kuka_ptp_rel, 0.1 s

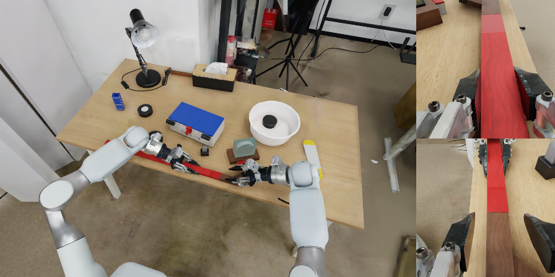R joints -100 -52 62 67 105 -5 -80, 538 -125 53, 4 86 -50, 100 -4 1, 49. L joints 117 52 -85 -71 -96 8 70, 545 11 9, -3 -91 -41, -100 4 0, 28. Camera 30 -184 952, 58 17 -79, 28 -96 0

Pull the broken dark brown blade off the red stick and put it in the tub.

R: PTP_REL {A1 0.05, A2 0.21, A3 0.18, A4 0.10, A5 -0.16, A6 -0.15, A7 0.08}
R: GRIP(48.1)
L: GRIP(0.0)
